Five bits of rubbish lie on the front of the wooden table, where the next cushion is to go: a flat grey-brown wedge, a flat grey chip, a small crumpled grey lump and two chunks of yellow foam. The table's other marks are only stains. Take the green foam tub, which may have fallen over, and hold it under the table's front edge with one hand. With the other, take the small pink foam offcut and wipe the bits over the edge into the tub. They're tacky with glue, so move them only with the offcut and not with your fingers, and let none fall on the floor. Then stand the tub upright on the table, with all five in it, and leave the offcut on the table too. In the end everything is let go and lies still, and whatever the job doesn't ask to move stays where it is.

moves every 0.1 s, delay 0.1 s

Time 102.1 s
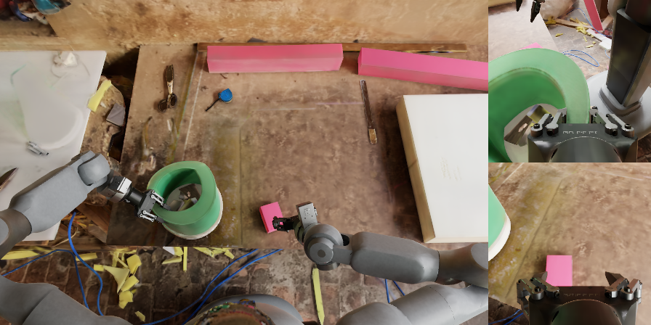C566 R532786332484584552595499530094e632707273 L441784323562575476462502408032e372669275

L497507502
L497506501e497507498
L497504501e496506497
L497502501
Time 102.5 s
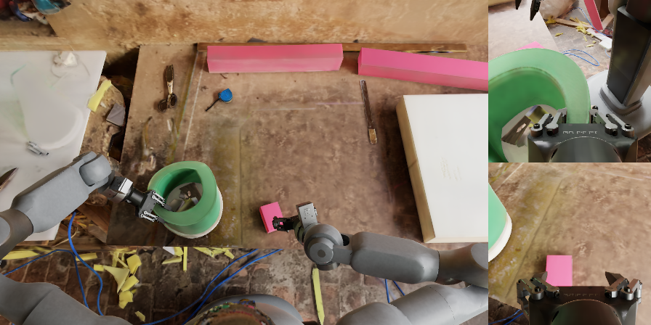C566 R532786332484584552595499530094e632707273 L441785323562575477462503408032e372670275

L497502501
L496502501
L496502501
L497502500
L498501500
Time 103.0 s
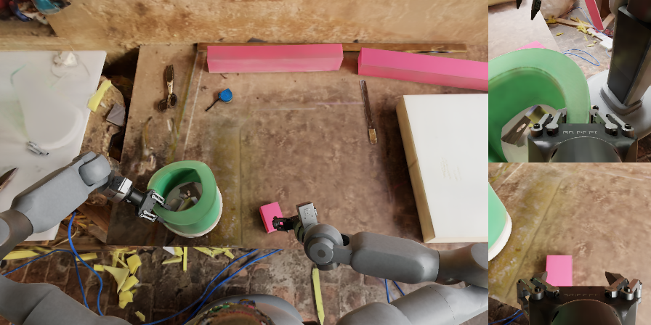C566 R532786332484584552595499530094e632707273 L441785324562575477462503408032e372671275

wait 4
L500500500500500500537
L500500500500500500537
L500500500500500500532
L501499500500500500514
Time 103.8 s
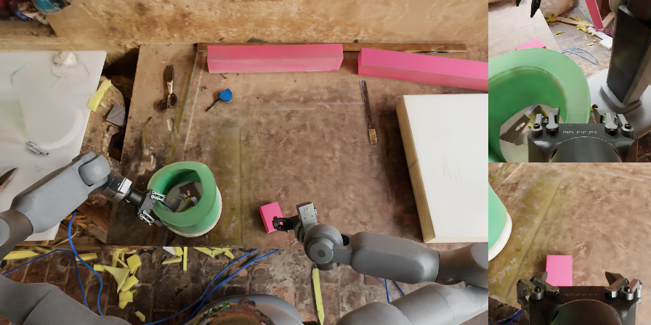C566 R532786332484584552595499530094e632707273 L440786324561575477462502407060e372671275

hold
hold
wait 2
L500491500
L498482501
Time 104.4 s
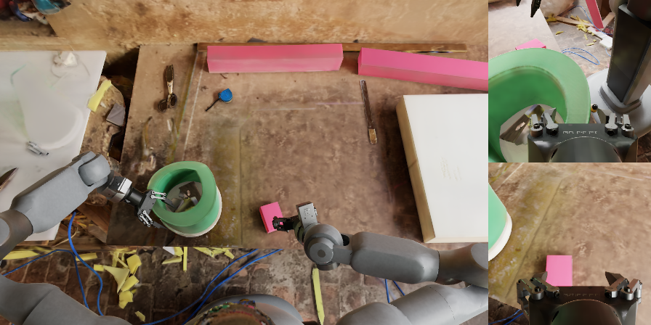C566 R532786332484584552595499530094e632707273 L440785324561576477462502407069e372670275

L496469503
L494461503
L494459503
L495461503
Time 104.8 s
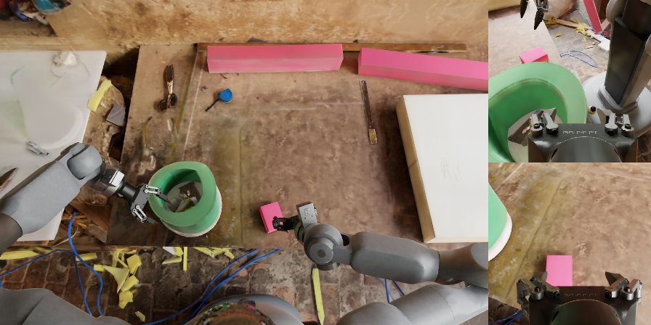C566 R532786332484584552595499530094e632707273 L438772324561576476462502407069e370666270

L496470503
L497479503
L499490501
L500496502
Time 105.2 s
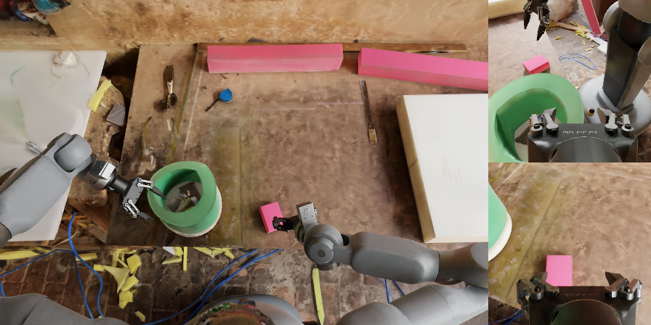C566 R532786332484584552595499530094e632707273 L436762325561576476462502408069e369663266

hold
hold
hold
hold
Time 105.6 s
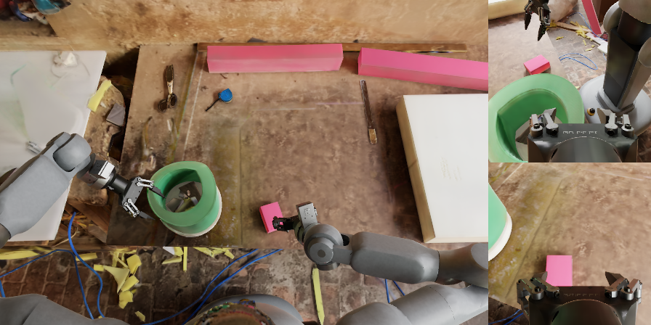C566 R532786332484584552595499530094e632707273 L436761325561576476462502407069e369663265

hold
hold
hold
hold
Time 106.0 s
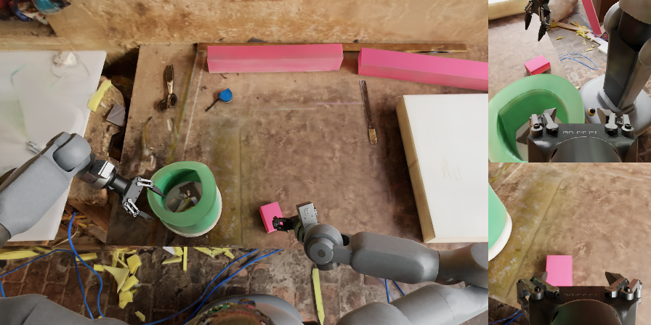C566 R532786332484584552595499530094e632707273 L436761325561576477462502407069e369663265

hold
hold
hold
hold
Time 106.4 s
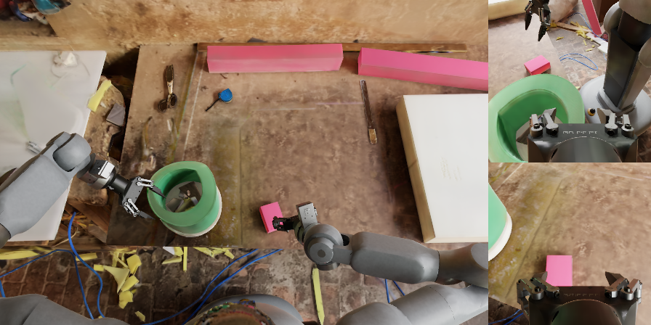C566 R532786332484584552595499530094e632707273 L436761325561576477462502407069e369663265

done
